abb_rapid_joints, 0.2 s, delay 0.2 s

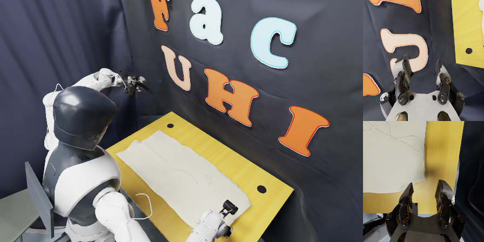R joints 19 5 -31 -102 -4 10 41, 400 -500 123, 49 0 -87, 0 -100 1, 59. L joints -37 -17 17 -82 90 -28 29, 588 348 521, 77 -55 -33, -29 16 -94, 60. Camera -106 -716 1264, 53 55 -64, 72 -70 -1
T_ROB_R: MoveAbsJ [18.8,4.9,-31.3,-102.4,-3.9,9.5,40.8], vmax, fine, tool0;
T_ROB_R: g_MoveTo 59.4;
T_ROB_L: MoveAbsJ [-36.7,-16.9,16.8,-82.1,90.1,-28.1,28.7], vmax, fine, tool0;
T_ROB_L: g_MoveTo 60.3;

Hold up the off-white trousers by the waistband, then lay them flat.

T_ROB_R: MoveAbsJ [19.7,6.3,-30.2,-103.6,-4.3,9.5,42.1], vmax, fine, tool0;
T_ROB_R: g_MoveTo 60.4;
T_ROB_L: g_MoveTo 60.5;
